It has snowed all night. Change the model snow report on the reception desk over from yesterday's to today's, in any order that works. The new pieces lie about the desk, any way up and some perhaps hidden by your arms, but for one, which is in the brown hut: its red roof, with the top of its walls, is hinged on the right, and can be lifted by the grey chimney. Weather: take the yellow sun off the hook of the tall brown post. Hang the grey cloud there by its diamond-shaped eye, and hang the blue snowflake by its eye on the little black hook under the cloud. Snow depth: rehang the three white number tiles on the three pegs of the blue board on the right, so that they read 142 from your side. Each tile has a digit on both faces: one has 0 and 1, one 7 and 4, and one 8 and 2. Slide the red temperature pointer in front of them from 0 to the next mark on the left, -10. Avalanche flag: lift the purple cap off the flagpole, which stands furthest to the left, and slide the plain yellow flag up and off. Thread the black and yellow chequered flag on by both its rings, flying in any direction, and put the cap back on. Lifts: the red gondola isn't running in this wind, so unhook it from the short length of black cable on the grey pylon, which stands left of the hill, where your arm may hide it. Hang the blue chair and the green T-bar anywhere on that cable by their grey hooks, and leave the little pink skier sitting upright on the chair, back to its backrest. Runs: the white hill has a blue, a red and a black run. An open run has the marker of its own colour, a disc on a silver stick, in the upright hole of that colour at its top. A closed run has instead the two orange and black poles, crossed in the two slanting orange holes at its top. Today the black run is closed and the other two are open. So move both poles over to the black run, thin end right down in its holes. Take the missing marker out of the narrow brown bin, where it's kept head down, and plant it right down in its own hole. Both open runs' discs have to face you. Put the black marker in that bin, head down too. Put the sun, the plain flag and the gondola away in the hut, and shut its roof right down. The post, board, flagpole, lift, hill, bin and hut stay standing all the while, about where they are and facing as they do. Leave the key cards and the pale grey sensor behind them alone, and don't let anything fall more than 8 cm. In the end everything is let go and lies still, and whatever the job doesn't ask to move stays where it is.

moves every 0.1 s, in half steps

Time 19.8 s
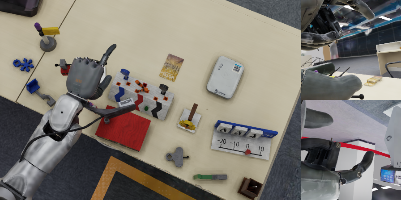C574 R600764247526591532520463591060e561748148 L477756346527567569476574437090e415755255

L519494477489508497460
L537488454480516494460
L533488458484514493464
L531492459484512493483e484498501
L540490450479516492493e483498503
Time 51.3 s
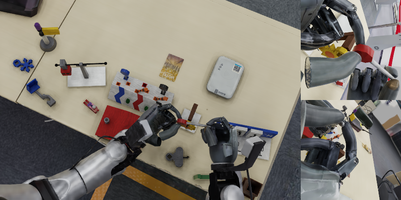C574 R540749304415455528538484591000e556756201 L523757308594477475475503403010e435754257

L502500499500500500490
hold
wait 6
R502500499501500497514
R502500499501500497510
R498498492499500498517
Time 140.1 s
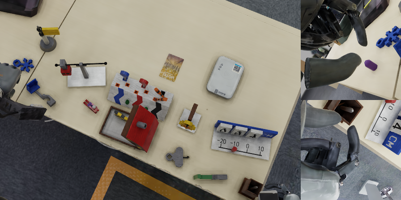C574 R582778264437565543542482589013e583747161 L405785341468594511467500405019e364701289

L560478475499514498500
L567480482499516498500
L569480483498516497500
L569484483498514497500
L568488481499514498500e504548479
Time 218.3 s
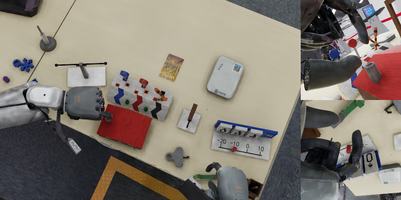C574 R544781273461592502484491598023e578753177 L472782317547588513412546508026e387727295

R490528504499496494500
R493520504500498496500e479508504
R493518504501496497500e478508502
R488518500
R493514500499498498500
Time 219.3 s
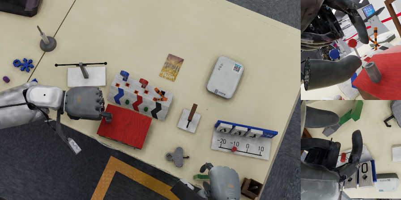C574 R542788273466594500480493598023e575754179 L472782317547588513412546508026e387727295

hold
hold
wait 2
R497510502
R495520503
R492524502
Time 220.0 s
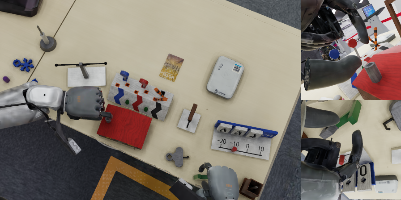C574 R541791274467594500480492598023e574755180 L472782317547588513412546508026e387727295

R492524502
R491524501
R491524501
R495514503499500498491
R500504507499500498491
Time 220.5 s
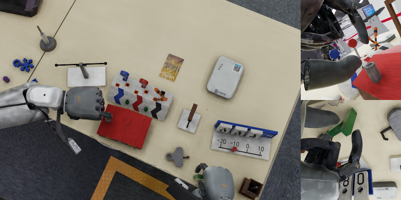C574 R539796274467594500479493598021e572755181 L472782317547588513412546508026e387727295

R502500511500500500493
R501500506498500501495
R502500503498500501485
R501500502500500500487
R501500502500500500494
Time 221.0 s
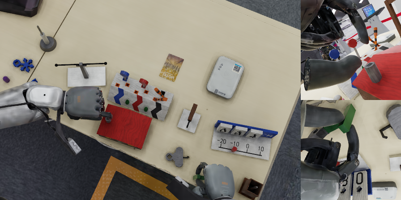C574 R539796276467594499479493598005e572755182 L472782317547588513412546508026e387727295

hold
hold
hold
R500488500
R500476500
R502470499
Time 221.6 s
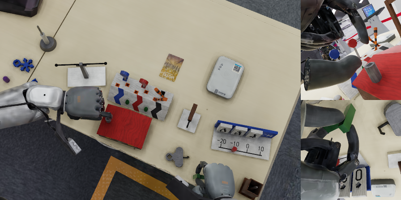C574 R539793276467594499479493598004e572755182 L472782317547588513412546508026e387727295

R503474498
R502474499
R502472499
R502472499
R502472499
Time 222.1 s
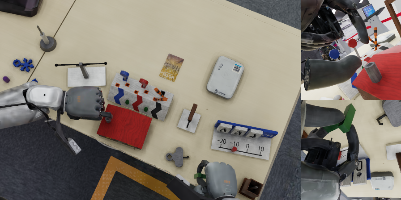C574 R539786276467594499479493598004e574755181 L472782317547588513412546508026e387727295

R502484499
R503494501
hold
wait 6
R495492503507492496498 L521480499502502508500
R489486509511486491498 L543458497503502517500
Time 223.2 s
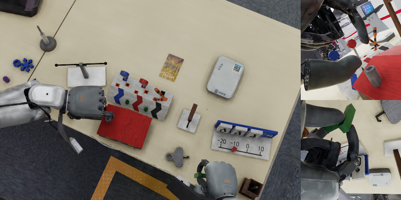C574 R539784276469595501475491597004e575754182 L474779317542590513409542508026e387726296

R490484514513484490498 L551448495505504516500
R490482514514484489498 L550450493505504516500
R491482512514484489498 L551448495506504517500
R491484512513484490498 L551448495505506516500
R492484514512484488498 L552448494505506516500
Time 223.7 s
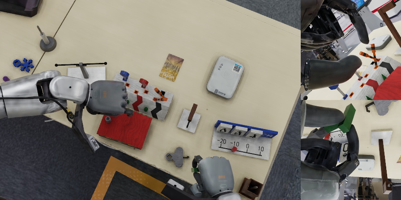C574 R535779279477597508460483590004e578753186 L486767316527595516404525512026e392722303

R490484514512484488498 L554448492504504518500
R490484514513484490498 L554448492505504516500
R490484514513484490498 L554448492505506516500
R491484515514484489498 L554446492504506518500
R492482514514484489498 L552446494505504516500
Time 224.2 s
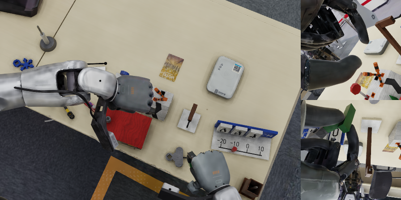C574 R532775282485597516446478581004e581752191 L499754314510598518401508515026e406718312

R491484512512484488498 L552448494505504516500
R490484514512482488498 L554448492504504518500
R490484514513484490498 L553450495503504517500
R491482515514484489498 L553450495505504516500
R488482515514482489498 L553450495504504518500
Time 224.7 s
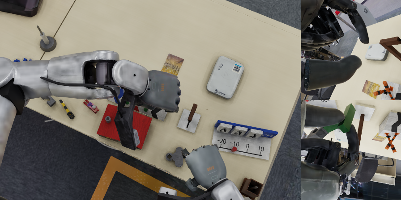C574 R530771285491596525432476569004e583750196 L512742313495598521402491518026e425710317

R491482515513484490498 L552450494503504517500
R490482514513484490498 L552450496504504518500
R488480515514484489498 L553448495505504520500
R488482515513484490498 L552448494506504517500
R484480517516480488498 L530472496502502508500
